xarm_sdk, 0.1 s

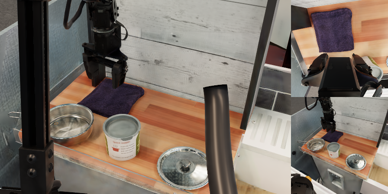R 318 138 87, -3 0 -100, -8 -100 0, 49. Camera -146 -196 462, 70 38 -60, 47 -88 0
arm.set_servo_cartesian([318.0, 138.3, 87.0, 179.9, 1.6, -4.6])
arm.set_gripper_position(838)

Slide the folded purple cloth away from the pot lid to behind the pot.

arm.set_servo_cartesian([323.8, 131.6, 99.9, 180.4, -0.5, -5.5])
arm.set_gripper_position(846)
